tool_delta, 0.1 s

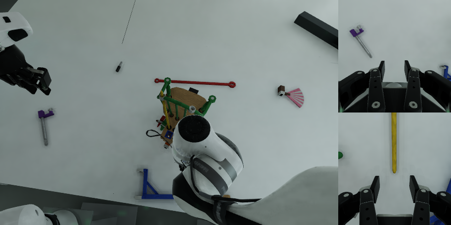R 56 711 145, 0 100 0, 9 0 -100, 50. L -370 447 296, 1 100 0, 99 -1 -11, 40. Camera 756, 1 89 45, 100 -1 0

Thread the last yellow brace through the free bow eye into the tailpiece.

R502501499501500500501 L511498498501500498499
